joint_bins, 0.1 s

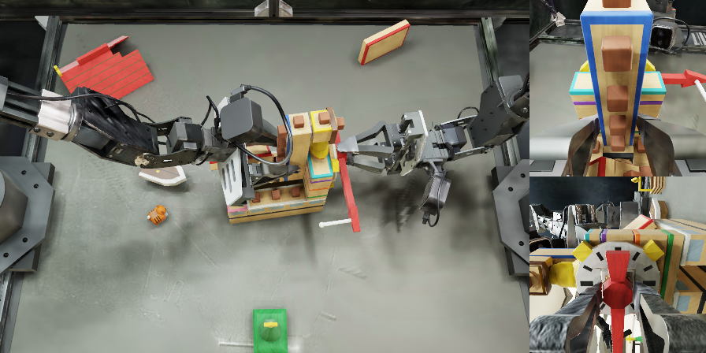R joints -34 15 67 136 84 95, 70 -105 128, -17 99 -1, 1 -1 -100, 27. L joints 3 5 40 -12 -20 11, 57 -23 140, 14 -90 -42, -99 -15 -1, 33. Camera -267 12 839, 38 0 -92, 1 -100 0

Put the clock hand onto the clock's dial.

128 127 128 128 127 128 197 127 128 128 124 128 131 244
